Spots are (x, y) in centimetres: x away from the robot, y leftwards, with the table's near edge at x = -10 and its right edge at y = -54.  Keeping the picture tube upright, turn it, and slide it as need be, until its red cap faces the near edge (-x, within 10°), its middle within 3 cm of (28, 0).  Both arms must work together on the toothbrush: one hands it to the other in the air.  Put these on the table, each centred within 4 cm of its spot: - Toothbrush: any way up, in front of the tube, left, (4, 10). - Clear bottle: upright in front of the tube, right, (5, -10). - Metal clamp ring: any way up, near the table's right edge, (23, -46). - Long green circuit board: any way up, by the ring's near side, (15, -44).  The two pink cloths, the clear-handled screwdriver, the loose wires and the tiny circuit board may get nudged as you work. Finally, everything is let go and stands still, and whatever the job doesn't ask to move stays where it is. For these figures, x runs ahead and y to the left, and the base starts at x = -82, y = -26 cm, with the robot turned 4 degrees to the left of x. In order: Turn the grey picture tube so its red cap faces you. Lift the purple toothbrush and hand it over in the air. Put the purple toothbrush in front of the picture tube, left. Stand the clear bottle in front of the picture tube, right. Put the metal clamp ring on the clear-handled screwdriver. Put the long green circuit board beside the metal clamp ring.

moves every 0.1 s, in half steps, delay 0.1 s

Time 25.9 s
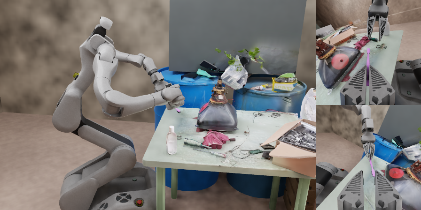C520 R528663709502552586592466519045e453627591 L528675739543564437410532471006e415599832 E500530

R515490529 L500486514503512494494
R514488511 L505490505
R508496501 L504496501
R504498501 L502498502
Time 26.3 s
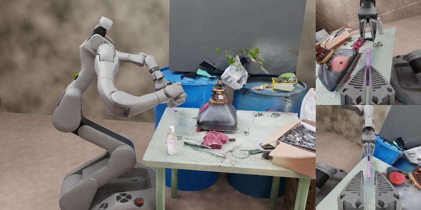C520 R530662715500552585591465521045e458628593 L527673742540565435409536480006e414600832 E500530

hold
hold
hold
R502514523
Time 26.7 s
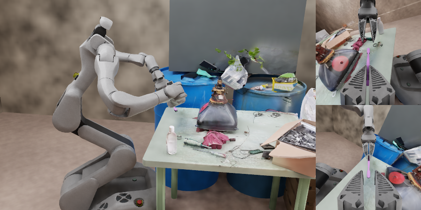C520 R530662715501552585591465521045e458629593 L527673742540565435409536480006e414600832 E500530

R500526547
R502524561
R506520562
R506514552
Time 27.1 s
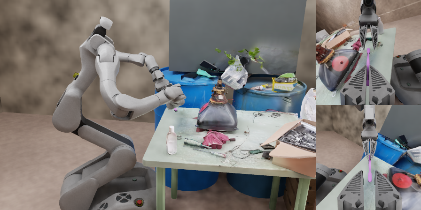C520 R529669723500553585591465521045e460633597 L527673742540565435409536480006e414601832 E500530

R507510542
R507506521502502498460
R505500507500502498460
R502500500500500500474
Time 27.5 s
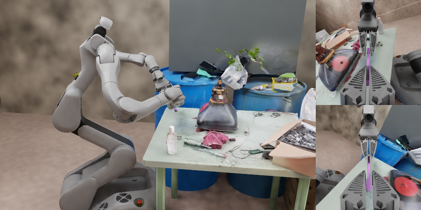C520 R530671730501552585591464521017e462637602 L527673742540565435409536480006e414601832 E500530

R500500500500500500492
R500500500500500500492
R500500500500500500492
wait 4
L500500500500500502538
L500500500500500500538
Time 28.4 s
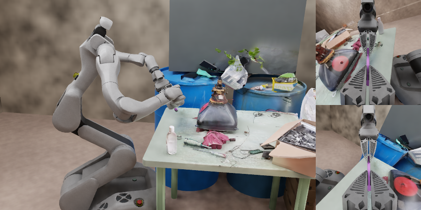C520 R530671730502552585591464521009e462637602 L527673742540565435409536480011e414601832 E500530

L502500500500500500528
L500500500500500500505
hold
hold
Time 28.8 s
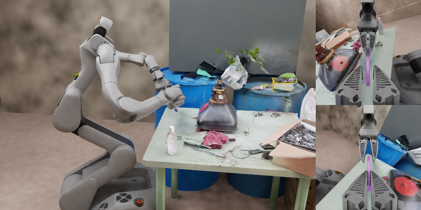C520 R530671730502552585591464521009e462637602 L527673742540565435409536480042e413600832 E500530

hold
L494486513
L485470528
L465462537
L456456545e439516488
R518516523498508510492 L460466536e449516488
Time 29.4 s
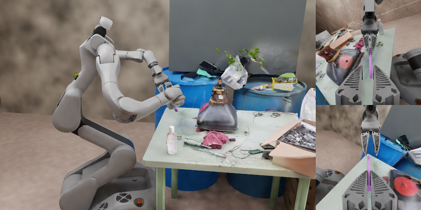C520 R530671730502552585591464521009e463638603 L525665750541565436409538481042e407600831 E500530

R539530547497516518492 L471474530
R564542580494526525492 L484488513
R576552602493532531492 L492500501
R570552615492534533492 L496502497e503484505
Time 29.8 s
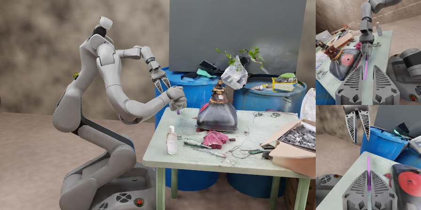C520 R538681740504557582597479509009e468643614 L520660755540565436409537480042e401601829 E500530

R559552619492534533492 L496500497e503482505
R536552589496524524492 L496502497
R519552556500514512492
R508544524499506506492
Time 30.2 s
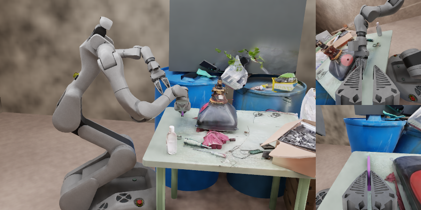C520 R547693759509562578600498490009e476649636 L520660755540565436409536480042e401600830 E500530

R500528510
R500512502500500500526
R500502502500500498526 Le504488503
R500502502500500500520 Le504488503
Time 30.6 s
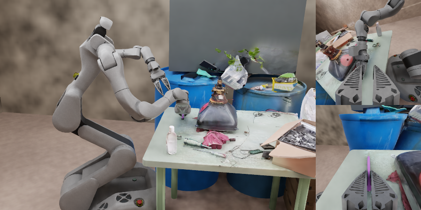C520 R548698760509562578599500488021e476650639 L520660755540565435409536480042e400599830 E500530

hold
hold
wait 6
R497472483
R496444465
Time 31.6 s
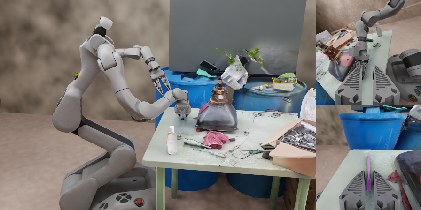C520 R548698760509562578599500489032e475650638 L520660755540565435409536480042e401598830 E500530

R487432423503512496500
R472440392505524495500
R449466372505534495500
R437484368507538495500
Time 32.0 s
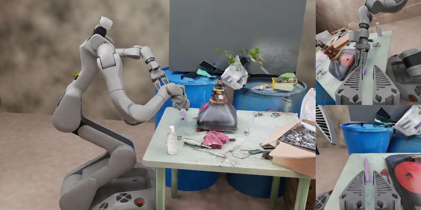C520 R547682745521558579597496477032e465650627 L520660755540565435409536480042e400598830 E500530

R427492368507538495529
R425492371509538495529
R426490374509538495516
R426490376511538498500
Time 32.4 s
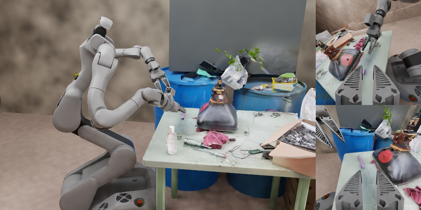C520 R539676717547550572586491450059e428647614 L520660755540565435409536480042e400598830 E500530

R430488373509540495500
R435486369509542495500
R438484366511542496500
R442482362511542496500
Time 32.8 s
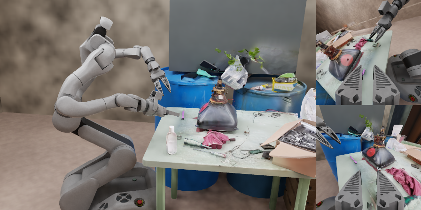C520 R529670691568542560569491428060e388628617 L520660755540565435409536480042e400598830 E500530

R445482359509544493500
R447486357507544493500e412378590
R448484355507544493500
R450482354507544493500
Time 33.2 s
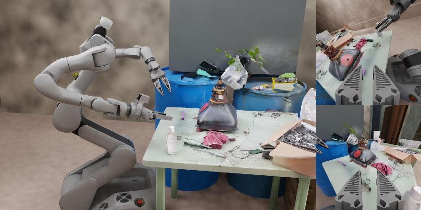C520 R519664665586532540544495411060e366605631 L520660755540565435409536480042e400598830 E500530

R450480355507544493500
R449480357507544493500
R459484385507536495500
R466490411505526497500
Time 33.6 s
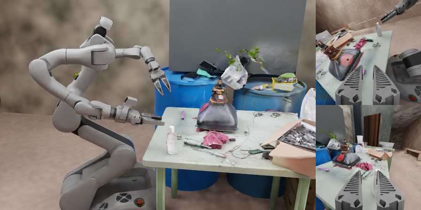C520 R510659637596525516516499401060e361592645 L520660755540565435409536480042e400598830 E500530

R481496454502514498500
R491500482
R497500493
R498502498
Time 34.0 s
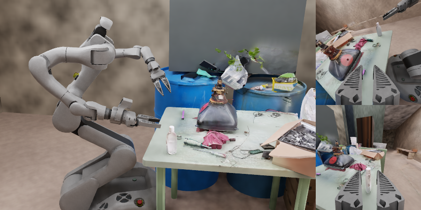C520 R507658629597523508508500400060e360590648 L520660755540565435409536480042e400598830 E500530

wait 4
R528516503
R558530508
R583536514
R591536515
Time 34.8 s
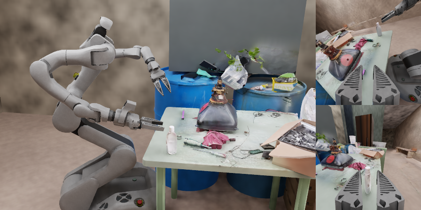C520 R513663629597525507507501400060e362597647 L520660755540565435409536480042e400598830 E500530

R575524513
R557512510
R530504505
R512500502
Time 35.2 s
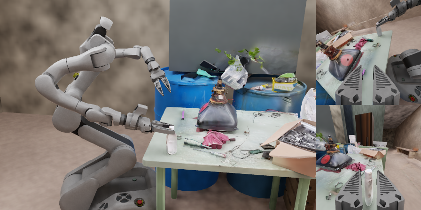C520 R525668631597524507507501400060e367611644 L520660755540565435409536480042e400598830 E500530

hold
hold
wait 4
R500500500500500500460
R500500500500500500460
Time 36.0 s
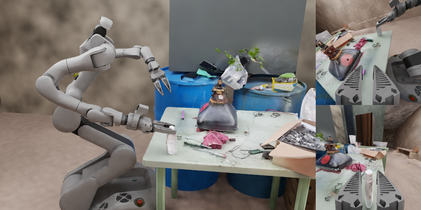C520 R526668632597524507507501400051e367612644 L520660755540565435409536480042e400598830 E500530

R500500500500500500460
R500500500500500500475
R500500500500500500475
R500500500500500500475
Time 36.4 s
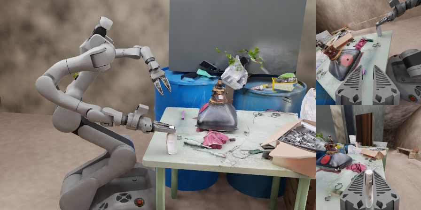C520 R526668631597524507507501400026e367612643 L520660755540565435409536480042e400598830 E500530

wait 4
R501478506500498500490
R504456513500496500490
R511460557500482500490
R518480598500470500490
R523490630500460500490
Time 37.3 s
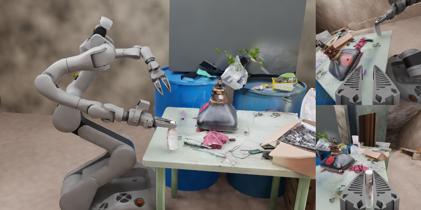C520 R528663638596525514515500401026e367611640 L520660755540565435409536480042e400598830 E500530

R528490643502456498490
R529490649502454498490
R529488651502454498490
R529486651502454498490
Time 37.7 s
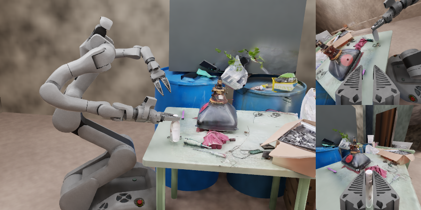C520 R533663665587526541543499410026e375620629 L520660755540565435409536480042e400598830 E500530

R529484651503454496490
R529486649503454496490e610588462
R530488647502456498490e627588471
R531486641502458498490
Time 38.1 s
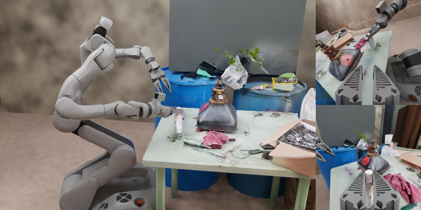C520 R539663694571525566568500427026e394636619 L520660755540565435409536480042e400598830 E500530

R528486635500456498490
R521506591500470498490
R516526549501484496490
R504528523502492498490
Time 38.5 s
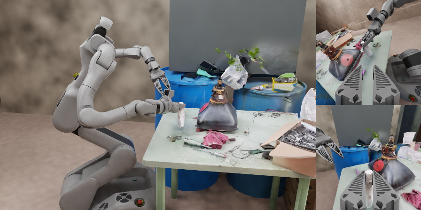C520 R544665716553525581584500445026e416647616 L520660755540565435409536480042e400598830 E500530

R500516510
R497504508500498498533
R492502509500498500533
R493500507502498500529
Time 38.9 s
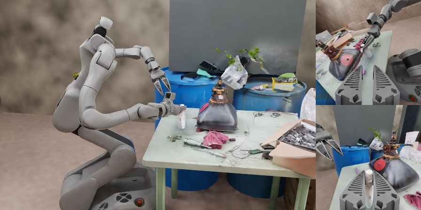C520 R545668717552524582585499447040e419648617 L520660755540565435409536480042e400598830 E500530

R493500507502500500506
R493498507
R493498507
R495498503
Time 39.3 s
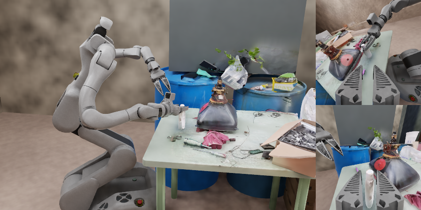C520 R544668718552524582585500447057e418648617 L520660755540565435409536480042e400598830 E500530

R495500503
hold
hold
hold
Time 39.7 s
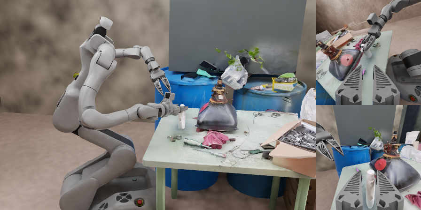C520 R544668718552524582585500447057e417648617 L520660755540565435409536480042e400598830 E500530

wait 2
R484488473
R468476448
R454486415489494506500
R447502394480490513500
R457538383462484520500
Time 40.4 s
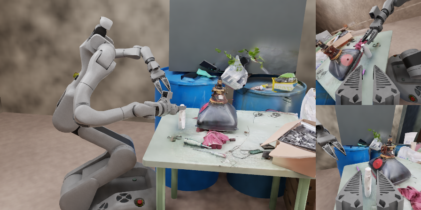C520 R539664705551528581585498448057e414642610 L520660755540565435409536480042e400598830 E500530

R468564381451478526500
R478568379447476527500
R485564376447478525500
R493550397458482521500
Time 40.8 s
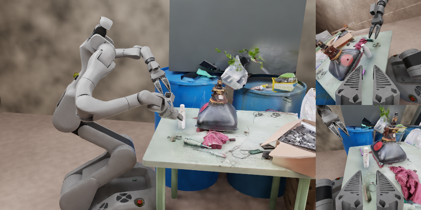C520 R533675681532561573592498461057e423631594 L520660755540565435409536480042e400598830 E500530

R498538415465486516500
R503518450481492507500
R505502481492498501500
R505498495
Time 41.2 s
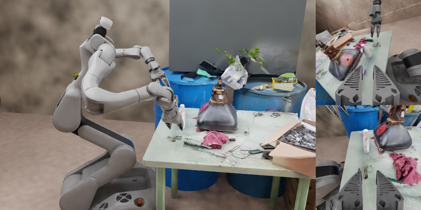C520 R532682668520576562595500469057e435622587 L520660755540565435409536480042e400598830 E500530

R505498495
R505496495
R505496495
R503498496
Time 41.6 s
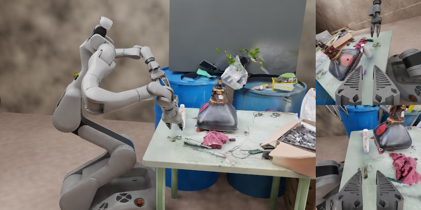C520 R532682668521576561595500468057e435622587 L520660755540565435409536480042e400598830 E500530

hold
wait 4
R507524519
R516548539
R524558549
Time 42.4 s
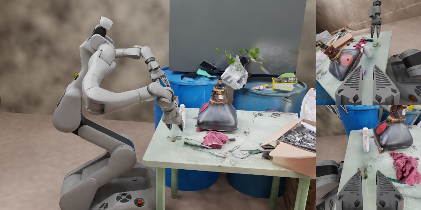C520 R532686670520577561595500468057e436622587 L520660755540565435409536480042e400598830 E500530

R530554552
R526544539
R524534528
R516522515
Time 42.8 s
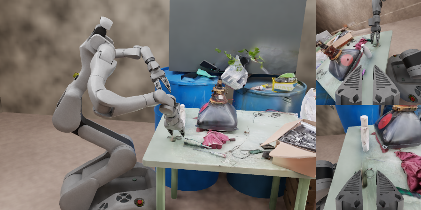C520 R535698679520577561595500469057e442625588 L520660755540565435409536480042e400598830 E500530

R513512506
R506506501
R504504501
hold
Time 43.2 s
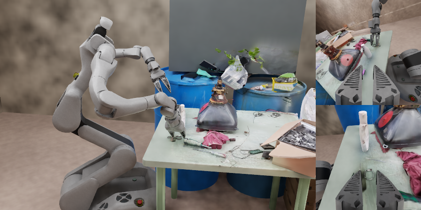C520 R537700680520577561595500469057e444626589 L520660755540565435409536480042e400598830 E500530

hold
hold
hold
hold
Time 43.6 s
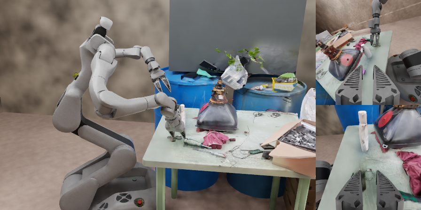C520 R537700680521577561595500468057e444626589 L520660755540565435409536480042e400598830 E500530

hold
hold
R500500502502500500460
R500500500502500500460
R498500500500500500462
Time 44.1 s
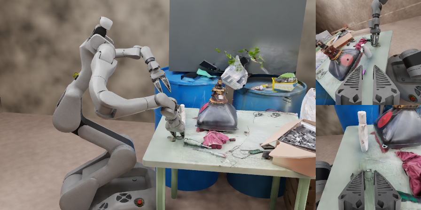C520 R538700680521576561595500468036e444627589 L520660755540565435409536480042e400598830 E500530

R496500501500500500467
R496500501500500500467
R500500498500500500467
hold
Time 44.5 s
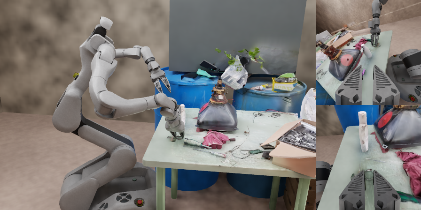C520 R537700680521576562595500468033e443627589 L520660755540565435409536480042e400598830 E500530

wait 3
R503476494500502500490
R506454491500504500490
R519456463502516502490
R536466429501530504490
R546480406501540504490
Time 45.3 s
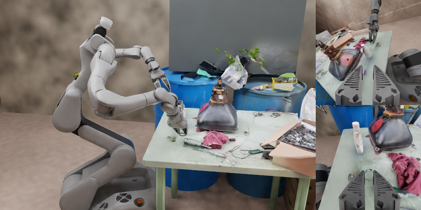C520 R543692673527576559592498460033e442626589 L520660755540565435409536480042e400598830 E500530

R556486398502544502490
R559494394502546502490
R563498391502546502490
R567504392502546502490
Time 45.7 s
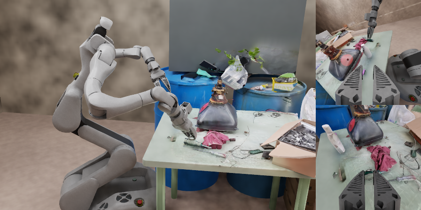C520 R555689651543576548576499435033e438629591 L520660755540565435409536480042e400598830 E500530

R571506390502546500490
R568514398502544498490
R565518404502542498490
R542534442504526501490
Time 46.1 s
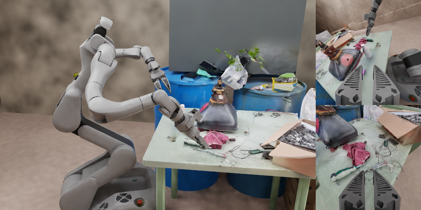C520 R568692627556576532551498414033e440635596 L520660755540565435409536480042e400598830 E500530

R522546477504512501490
R511536494
R506520499
R506508503500500498521
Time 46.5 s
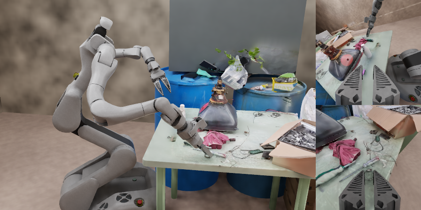C520 R572699621558576528544500410033e441638599 L520660755540565435409536480042e400598830 E500530

R503502505500500498521
R501502504500500500520
R501502504500500500505
hold
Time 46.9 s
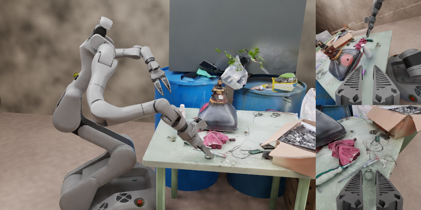C520 R572699621559576528543500410052e440639599 L520660755540565435409536480042e400598830 E500530

hold
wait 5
R487470494
R474440487
R495432493500500500494
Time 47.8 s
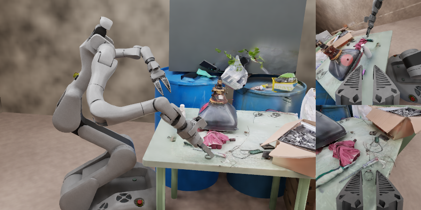C520 R572695620559576528543499410053e441638599 L520660755540565435409536480042e400598830 E500530

R520442503502500500494
R580444509503500494500
R621452515504502490500
R643450516504504490500
